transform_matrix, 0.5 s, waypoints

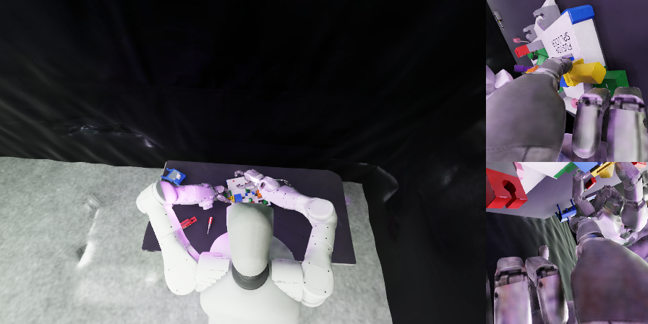R 527 85 141, 2 74 -68, -95 -21 -25, 49, tips -44 -65 202, -41 -123 201, -18 -75 99, 1 -78 91, 19 -87 80. L 433 125 76, -24 -62 -75, 81 30 -50, 28, tips -44 77 197, -42 113 197, -17 75 101, 3 76 93, 21 82 84. Camera -86 36 1324, 53 2 -85, 8 -100 2
right matrix: 0.322 -0.947 0.017 0.527 -0.646 -0.207 0.735 0.085 -0.693 -0.247 -0.678 0.141; gripper: 0.049; thumb: -0.044 -0.065 0.202; index: -0.041 -0.123 0.201; middle: -0.018 -0.075 0.099; ring: 0.001 -0.078 0.091; little: 0.019 -0.087 0.080
left matrix: -0.530 0.814 -0.238 0.433 0.729 0.295 -0.617 0.125 -0.432 -0.501 -0.750 0.076; gripper: 0.028; thumb: -0.044 0.077 0.197; index: -0.042 0.113 0.197; middle: -0.017 0.075 0.101; ring: 0.003 0.076 0.093; little: 0.021 0.082 0.084

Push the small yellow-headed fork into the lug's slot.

right matrix: 0.322 -0.947 0.016 0.527 -0.646 -0.207 0.735 0.085 -0.693 -0.247 -0.678 0.140; gripper: 0.051; thumb: -0.044 -0.066 0.202; index: -0.040 -0.123 0.200
left matrix: -0.532 0.813 -0.235 0.438 0.729 0.299 -0.616 0.137 -0.431 -0.499 -0.752 0.089; gripper: 0.031; thumb: -0.043 0.078 0.197; index: -0.041 0.113 0.197
